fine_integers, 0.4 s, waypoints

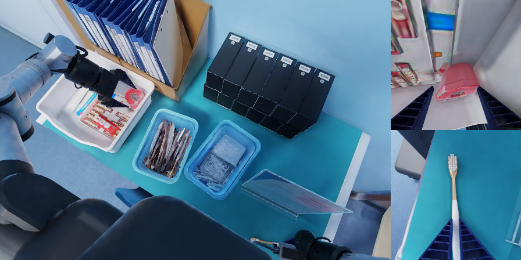R 196 -308 14, -12 34 -93, 94 34 0, 12. L 377 419 51, 24 -50 -83, 97 19 16, 76. Camera 150 0 867, 27 16 -95, 50 -87 0
19595,-30846,1418,-16290,-23085,-2980,1162,37679,41914,5134,16941,19567,-3146,7578

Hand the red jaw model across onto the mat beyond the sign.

19611,-30847,1428,-16315,-23087,-2987,0,37541,41196,4838,16946,19618,-3155,7600
